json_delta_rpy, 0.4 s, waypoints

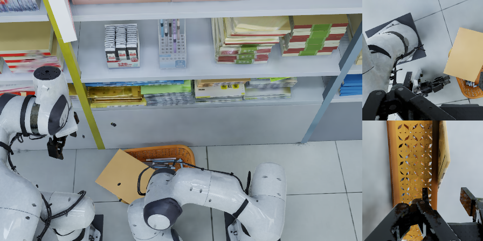R 119 26 -506, 99 14 0, 0 1 100, 48. L 190 292 -2, -17 6 -98, 92 -34 -18, 88. Camera -415 -46 1306, 46 -2 -89, -4 -100 0

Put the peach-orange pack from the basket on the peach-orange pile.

{"right": {"position": {"x": 20.2, "y": 39.2, "z": -4.1}, "rotation": {"roll": 0.6, "pitch": -0.4, "yaw": -0.5}, "grip": 0.09}, "left": {"position": {"x": -0.1, "y": -0.1, "z": -0.1}}}
